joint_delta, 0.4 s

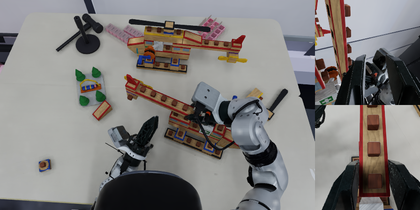R joints -48 -44 10 -26 -4 80 83, 293 -94 156, 29 65 -70, 91 -41 -1, 31. L joints 6 6 -20 -18 -89 13 -26, 260 7 175, 73 -47 50, -42 27 87, 24. Camera 63 -5 700, 42 1 -91, 1 -100 0

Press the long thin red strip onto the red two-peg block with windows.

R485523535502493508479469 L500500500500500500500501
